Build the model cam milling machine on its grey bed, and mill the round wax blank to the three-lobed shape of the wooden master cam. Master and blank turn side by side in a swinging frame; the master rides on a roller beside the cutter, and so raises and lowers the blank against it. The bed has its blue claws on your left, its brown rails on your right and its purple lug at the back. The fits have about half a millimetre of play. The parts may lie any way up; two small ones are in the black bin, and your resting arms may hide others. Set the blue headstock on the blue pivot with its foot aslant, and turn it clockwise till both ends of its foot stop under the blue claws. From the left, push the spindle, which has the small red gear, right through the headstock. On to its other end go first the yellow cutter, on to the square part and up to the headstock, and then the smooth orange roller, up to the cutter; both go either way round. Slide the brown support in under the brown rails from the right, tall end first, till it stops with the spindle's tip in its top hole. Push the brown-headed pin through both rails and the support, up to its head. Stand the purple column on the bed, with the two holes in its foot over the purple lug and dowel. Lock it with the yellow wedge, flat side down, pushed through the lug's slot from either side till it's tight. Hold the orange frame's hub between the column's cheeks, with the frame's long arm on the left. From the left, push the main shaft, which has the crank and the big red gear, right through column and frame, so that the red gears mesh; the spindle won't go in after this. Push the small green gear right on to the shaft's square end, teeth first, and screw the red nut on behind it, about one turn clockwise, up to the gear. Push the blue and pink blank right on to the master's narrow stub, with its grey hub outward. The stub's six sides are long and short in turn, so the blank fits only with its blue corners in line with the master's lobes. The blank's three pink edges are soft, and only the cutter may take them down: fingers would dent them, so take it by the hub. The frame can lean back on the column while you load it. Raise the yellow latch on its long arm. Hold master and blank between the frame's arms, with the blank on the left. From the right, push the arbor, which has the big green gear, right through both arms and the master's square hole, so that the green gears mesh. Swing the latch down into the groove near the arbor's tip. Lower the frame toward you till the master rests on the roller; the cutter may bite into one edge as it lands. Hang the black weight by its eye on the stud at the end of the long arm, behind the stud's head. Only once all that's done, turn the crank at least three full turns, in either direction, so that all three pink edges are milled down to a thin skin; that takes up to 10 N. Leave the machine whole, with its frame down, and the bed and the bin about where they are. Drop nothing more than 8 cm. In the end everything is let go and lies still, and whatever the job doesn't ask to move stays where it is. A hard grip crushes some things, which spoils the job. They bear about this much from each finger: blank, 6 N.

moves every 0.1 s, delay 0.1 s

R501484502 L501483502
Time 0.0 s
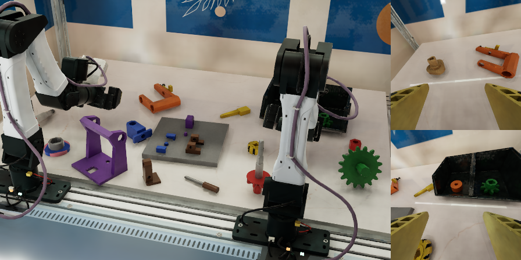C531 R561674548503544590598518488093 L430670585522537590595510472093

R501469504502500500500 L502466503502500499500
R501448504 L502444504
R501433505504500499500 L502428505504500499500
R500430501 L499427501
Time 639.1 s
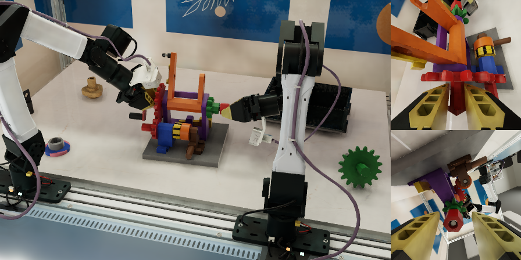C531 R514663540403524511481465408054 L472661549573566515483539410022

R503494510536501492500
R503494510537501492500
R503492510538501492500
R503491512538501492500
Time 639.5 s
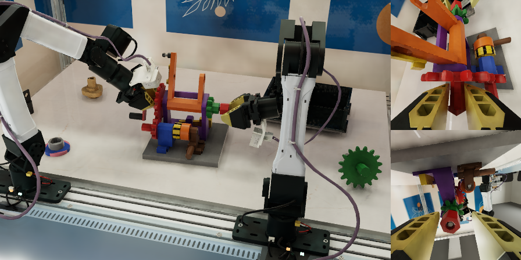C531 R514664539405526517480492402054 L472661549573566515483539410022

R503490512538501492500
R503489513538501492500
R503487513538501492500
R503486514539501492500
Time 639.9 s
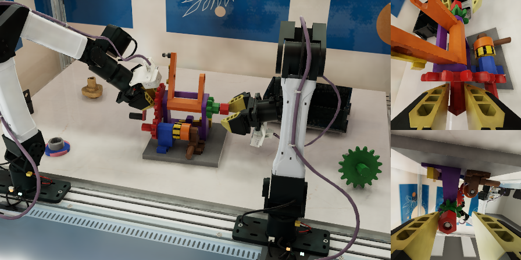C531 R514665539406525524480519404054 L472661549573566515483539410022

R503485513539501492500
R503484513540501492500
R503484512540501492500
R502483511540500492500
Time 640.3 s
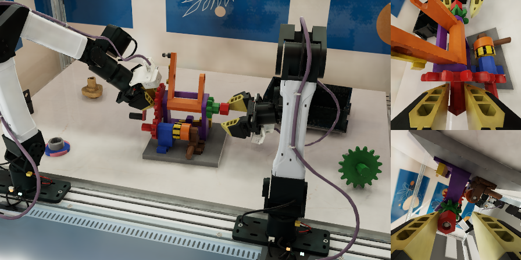C531 R515665540408523532482548414055 L472661549573566515483539410022

R502483510539500492500
R502482508539501492500
R502482507541501491500
R501481506541500491500
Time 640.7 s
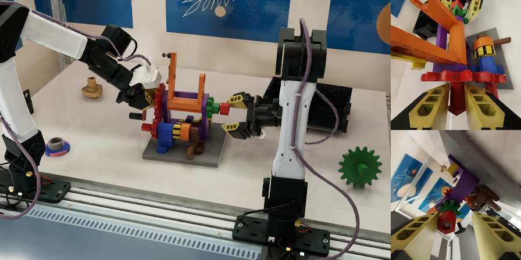C531 R515665541409519537484567427055 L472661549573566515483539410022

R501481506540500492500
R501482506541500492500
R501484506542500491500
R501485506534500493500
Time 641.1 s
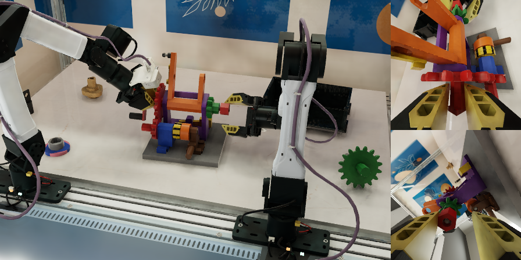C531 R515664541410513543489586450055 L472661549573566515483539410022

R501484504526500495500
R501485503520500496500
R500486502516500497500
R500489501513500497500
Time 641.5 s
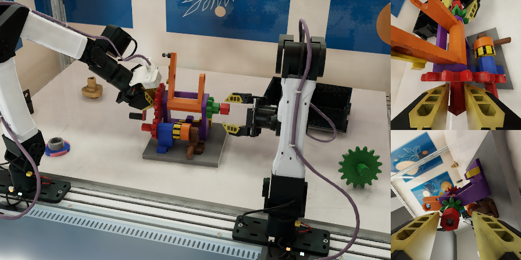C531 R515663542411510544491592461055 L472661549573566515483539410022

R500490501512500497500
R500491501511500498500
R500491502510500498500
R500492502508500498500
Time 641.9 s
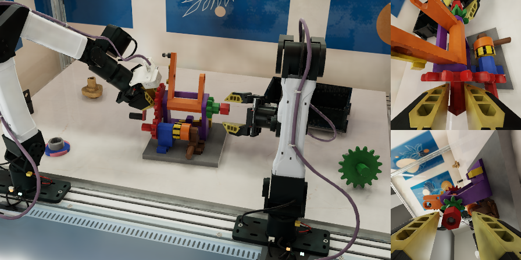C531 R515662542411509544492593465055 L472661549573566515483539410022

R500493502506500499500
R500495501504500499500
R500496501
hold
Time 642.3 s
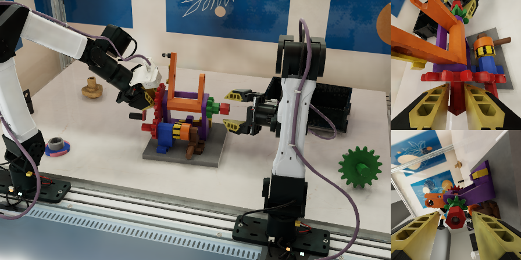C531 R515660542411507545493595470055 L472661549573566515483539410022

hold
hold
R498499499500499500460
R497500498500499500460
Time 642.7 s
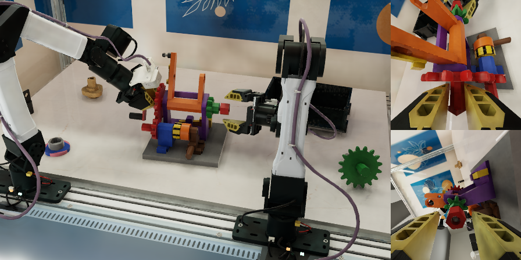C531 R515660542411507545493595471037 L472661549573566515483539410022

R497500498500499500463
R497499499500499500470
R497499499500499500470
R497500499500499500470
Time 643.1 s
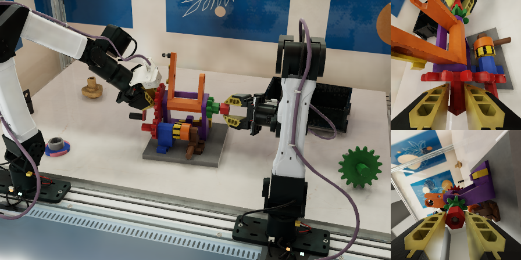C531 R515660542411507545493595470030 L472661549573566515483539410022

R497499499
R497499499
R497499499
R497499499
R497500499
R498499499
R497499499493499502490
R496499499485499504490
R496499499478499505490
R496499499472498507490
R496499499470498507490
R496499499469498508490
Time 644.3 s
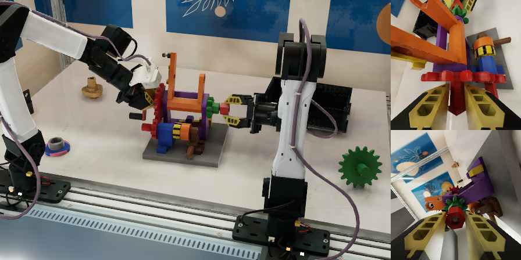C531 R515661542411512544490589456030 L472661549573566515483539410022

R496498498469498508490
R497498498469498508490
R496498498468498508490
R496498498468499508490
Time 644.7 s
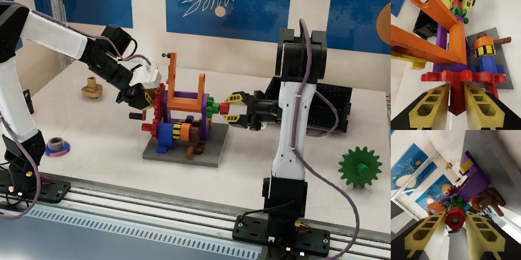C531 R515661542410517539486574435030 L472661549573566516483539410022

R497497498468499508490
R497497498468499508490
R497497498468499508490
R497497499468499508490
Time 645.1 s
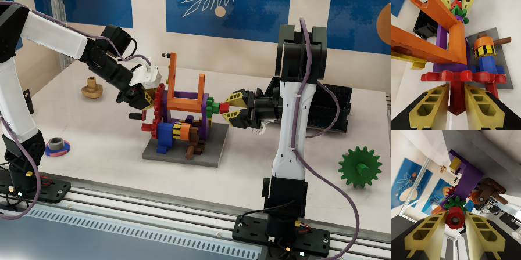C531 R515661542409523533482551416030 L472661549573566515483539410022

R497497499468499509490
R497497499468499510490
R497497499468499510490
R497497499468499510490
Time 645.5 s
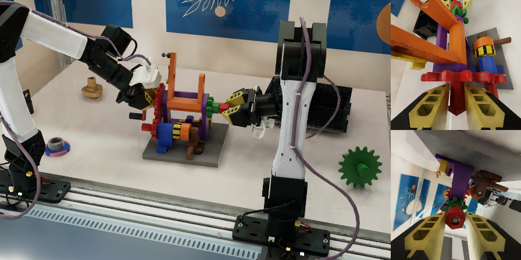C531 R515662542408526528480529406030 L472661549573566516484539409022

R497496499468500510490
R497496499469500510490
R497496499468500510490
R497496499467500511490
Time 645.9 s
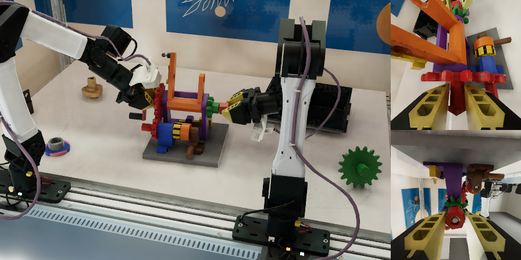C531 R515662542406528520480503402030 L472661549573566516484539409022

R497496500467501511490
R497496500468501511490
R497496500468501511490
R497496501467501511490
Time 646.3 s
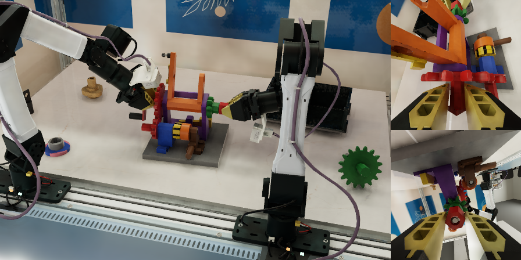C531 R514662542405528513480477405030 L472661549573566516484539409022

R497496501468502511490
R497496502468502511490
R497496502468502511490
R497496502467503511490
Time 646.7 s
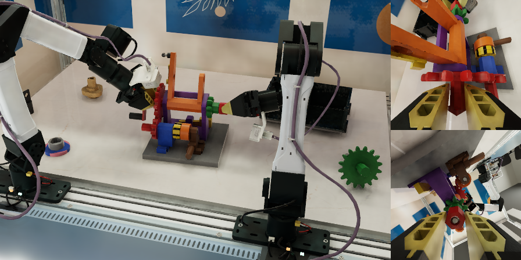C531 R514662541403525506482452414030 L472661549573566516484539409022

R498496502475503510490
R498496502482503508490
R498496503486503507490
R498496503488504507490
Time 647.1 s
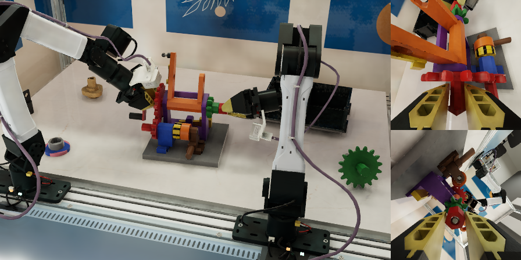C531 R514662541403523502484439423030 L472661549573566516484539409022

R498496503489504506490
R498496503489504506490
R498496503489504506490
R498496503489504506490
R498496503489504506526
R498496503489504506526
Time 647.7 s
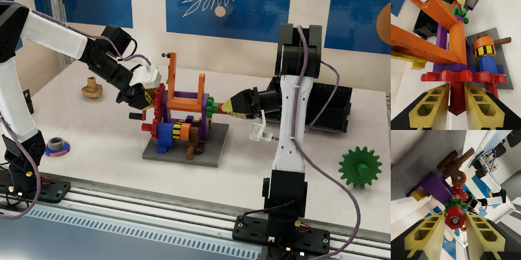C531 R514662541403523501484438423031 L472661549573566515484539409022

R498496503489504506523
R503497503490504505500
R505498502491504504500
R505497499493502502500
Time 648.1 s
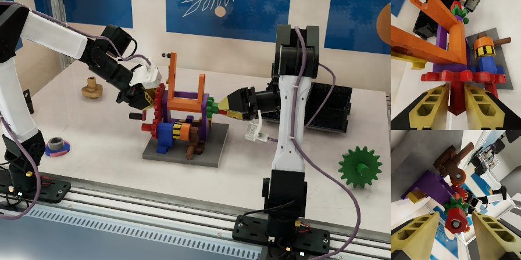C531 R512662542402518501486434426055 L472661549573566515484539409022

R504497498495501501500
R504498499497501500500
R503500499
R502501499
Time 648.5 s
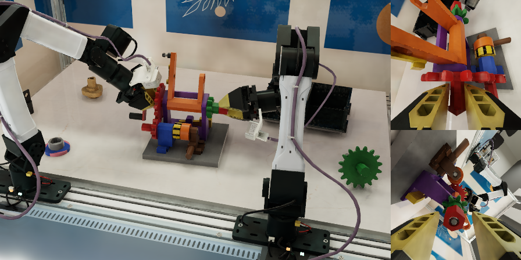C531 R513661542402517502486430430055 L472661549573566515484539409022

hold
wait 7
R500501499507500498500
R500501499514500497500
R501500500521499495500
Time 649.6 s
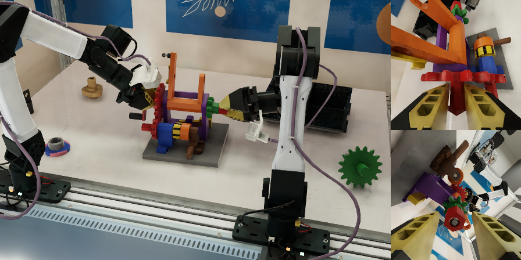C531 R513663540402517502486430430055 L472661549573566515484539409022

R501494504528499494500
R502490506533499492500
R502491506535500492500
R502493506536500491500
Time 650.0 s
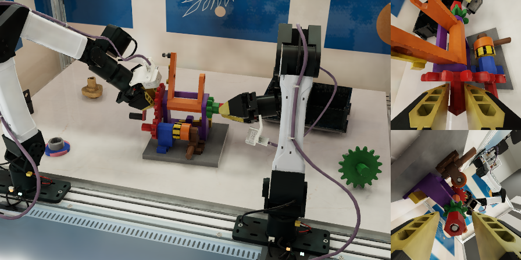C531 R513663539402520506484445418055 L472661549573566515484539409022

R502494508536500491500
R502494510536500491500
R502494511536500491500
R502494511537500490500
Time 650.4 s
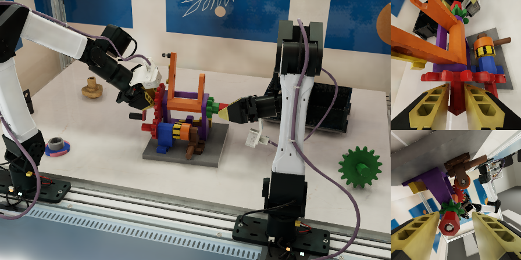C531 R512663539403522512481469407055 L472661549573566515483539409022

R503493512537500490500
R503492513538500490500
R503491514538500490500
R502491514539500490500
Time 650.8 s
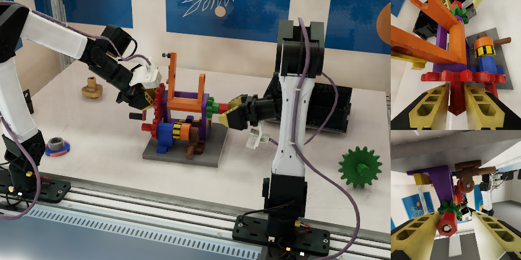C531 R513664539404523517480491402055 L472661549573566515483539409022

R502489513539500490500
R502488513540500490500
R502487512539500490500
R501485512540500491500
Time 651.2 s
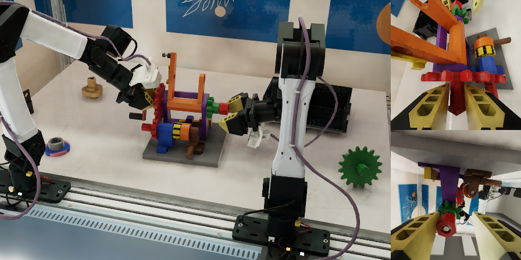C531 R513665539406524524480517404055 L472661549573566515483539409022

R501484511540500491500
R501483511541500491500
R500482510540499492500
R500481508540499492500
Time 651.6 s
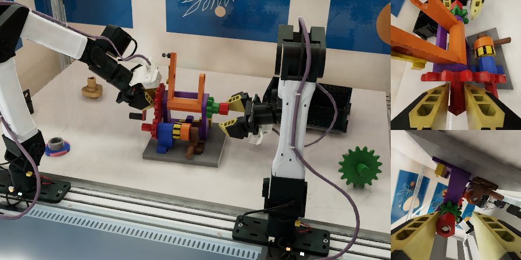C531 R513666540408523531481543412056 L472661549573566515483539409022

R499481507540499492500
R499481506540499492500
R499481505541498492500
R498481504541498492500
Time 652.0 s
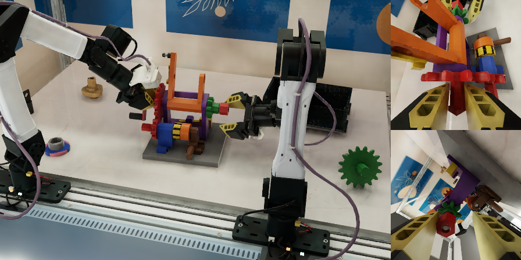C531 R514665541410520538483565426056 L472661549573566515483539410022

R498481503541497492500
R497483504534497493500
R498484505526497494500
R498485505521497496500
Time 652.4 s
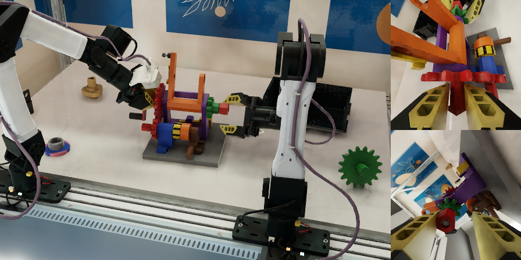C531 R514664541410515542487581443056 L472661549573566515483539410022

R498486505518498496500
R498486505517498497500
R498487504515498497500
R498489504514498497500
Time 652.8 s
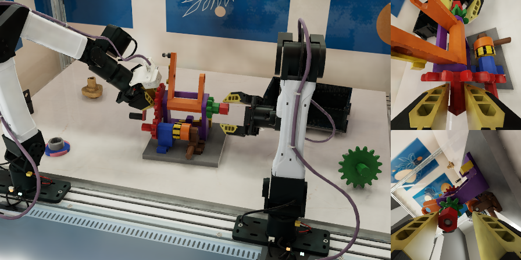C531 R514663541410513542488585448056 L472661549573566515483539410022

R499491503511499498500
R499493503508500498500
R500495502505500499500
R500497501
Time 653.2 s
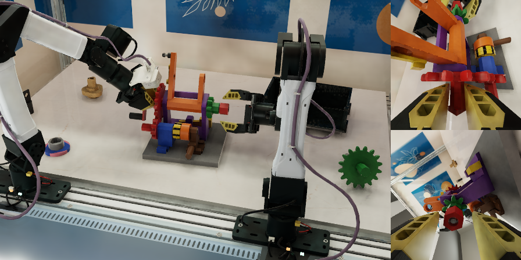C531 R514661542410511542490589455056 L472661549573566515483539410022

hold
hold
hold
hold
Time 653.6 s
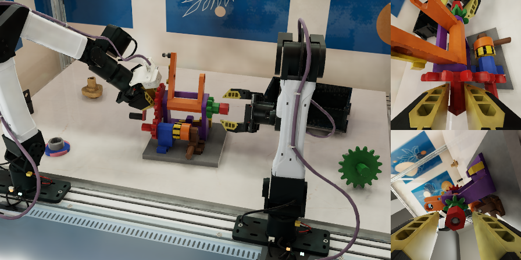C531 R514660542410511542490589456056 L472661549573566515483539410022

R500500500500500500460
R501500499500500500460
R501500499500500500463
R501500499500500500472
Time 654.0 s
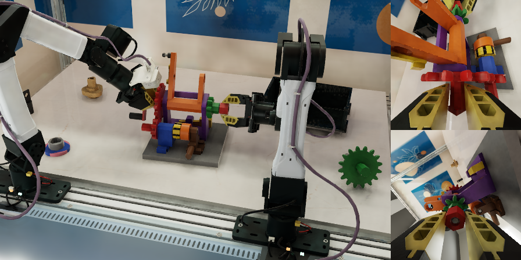C531 R514660542410511542490589456029 L472661549573566515483539410022

R501500499500500500472
R501500499500500500472
R501500499492500502490
R500500500484499504490
R500500499477499505490
R500500499472500506490
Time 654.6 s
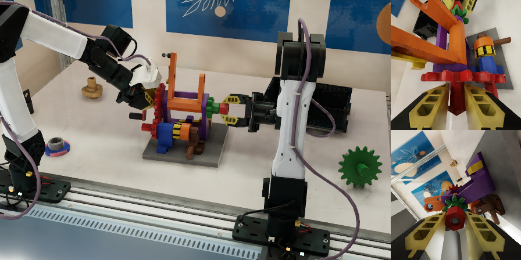C531 R514661542409512540489586450029 L472661549573566515483539410022

R500500499470501506490
R500500499469501506490
R500499499468501507490
R500499499468501506490
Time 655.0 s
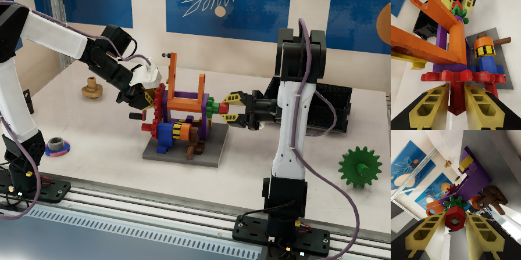C531 R514661542408516537486573433029 L472661549573566515483539410022

R501499499467501506490
R501499499467502506490
R501499499468502506490
R500499499468501506490
